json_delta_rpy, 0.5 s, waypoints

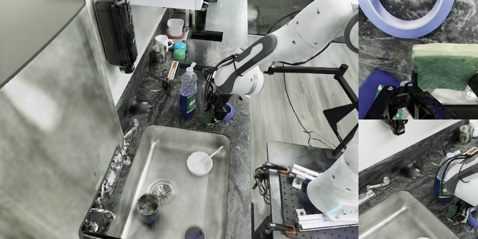R 477 -272 200, 30 13 -95, -49 87 -3, 70. Camera 474 472 992, 13 -65 -74, -98 -19 0

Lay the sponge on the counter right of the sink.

{"arm": {"position": {"x": 15.8, "y": -0.7, "z": -34.6}, "rotation": {"roll": 1.4, "pitch": -0.6, "yaw": 0.4}, "grip": 0.35}}
